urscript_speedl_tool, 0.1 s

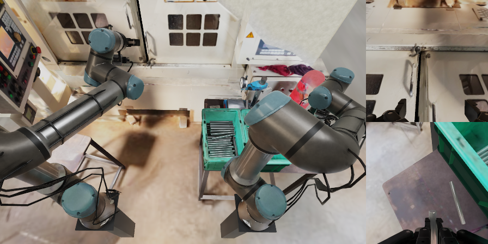R 600 895 534, 0 99 -17, -83 10 55, 11. L -254 647 833, 0 63 78, -100 -1 1, 87. Camera 1044, 1 84 54, 100 -1 0

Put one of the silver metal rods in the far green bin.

speedl(in_tool([0.217, 0.131, -0.074, 0.00, 0.06, 0.93]), a=5) # right
rq_move(254) # right
speedl(in_tool([0.000, 0.000, 0.000, 0.00, 0.00, 0.00]), a=5) # left
rq_move(0) # left
